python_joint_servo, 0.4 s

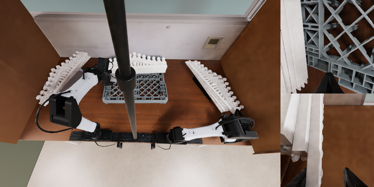R joints -87 137 59 80 -72 -88, 183 -690 102, 96 -27 1, -1 1 100, 40. L joints -10 84 64 -39 -2 76, 363 183 176, 51 -7 -86, -86 -8 -50, 0. Camera -145 -47 863, 50 2 -86, 5 -100 0
right.servo_j([-1.523, 2.388, 1.022, 1.395, -1.251, -1.537])
right.gripper.move(0.040)
left.servo_j([-0.170, 1.461, 1.125, -0.687, -0.035, 1.320])
left.gripper.move(0.000)

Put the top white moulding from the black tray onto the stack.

right.servo_j([-1.519, 2.396, 0.999, 1.380, -1.247, -1.559])
